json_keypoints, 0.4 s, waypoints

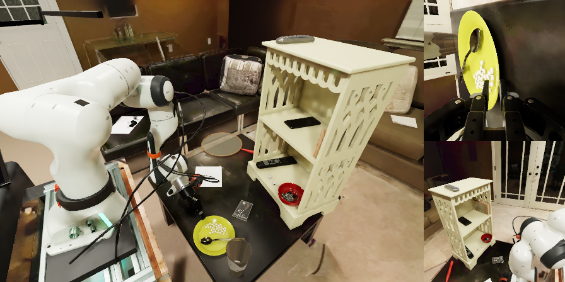R 344 42 29, 13 -83 -54, -10 53 -84, 17. Camera 101 -499 915, 40 70 -59, 86 -51 -2
{"arm": {"points": [328.9, 141.5, 93.9, 346.1, 32.0, 44.4, 342.4, 51.9, 13.0]}}

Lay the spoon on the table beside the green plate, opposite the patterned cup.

{"arm": {"points": [324.7, 172.5, 115.0, 343.4, 63.1, 65.8, 339.9, 82.9, 34.4]}}
